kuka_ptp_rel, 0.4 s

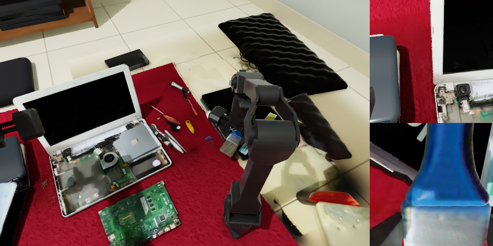R joints -30 92 59 -58 0 32, 228 -362 58, -1 1 -100, -88 -47 1, 45. L joints -1 71 74 -44 0 1, 354 219 284, 76 -2 -65, -4 -100 -1, 86. Camera -127 -5 707, 58 -28 -77, -44 -90 0

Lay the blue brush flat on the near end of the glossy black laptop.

R: PTP_REL {A1 -8.27, A2 1.48, A3 1.58, A4 -0.03, A5 0.02, A6 1.49}
R: GRIP(39.6)
L: GRIP(86.0)
